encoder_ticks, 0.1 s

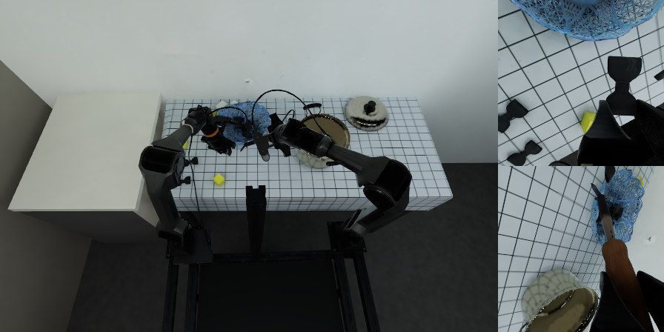R joints 49 91 -73 -24 49 -50, 305 -42 250, 52 17 -83, 77 33 55, 30. L joints -17 106 -73 -16 58 15, 329 144 117, -2 -27 -96, -40 -88 26, 33. Camera -197 43 1008, 46 1 -89, -3 -100 -2
2607,3084,1212,1777,2610,1481,30,1857,3255,1220,1865,2714,2218,33

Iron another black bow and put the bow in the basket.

2610,2997,1267,1771,2608,1526,0,1858,3252,1225,1869,2704,2218,0
